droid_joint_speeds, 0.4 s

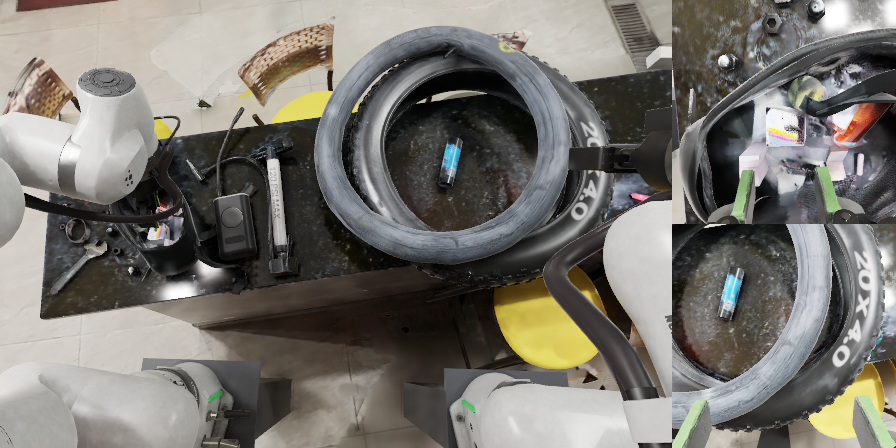R joints -2 -62 -6 -160 -3 126 -5, 350 -353 396, 46 -1 -89, 3 -100 2, 91. L joints -8 -9 14 -154 21 133 -108, 350 387 124, -20 20 -96, 97 21 -16, 44. Camera 65 -4 923, 32 3 -95, 3 -100 -2

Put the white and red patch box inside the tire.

[0.00, 0.00, 0.00, 0.00, 0.00, 0.00, 0.00, 0.00, 0.07, 0.19, 0.01, -0.06, 0.06, 0.26, -0.01, 0.52]
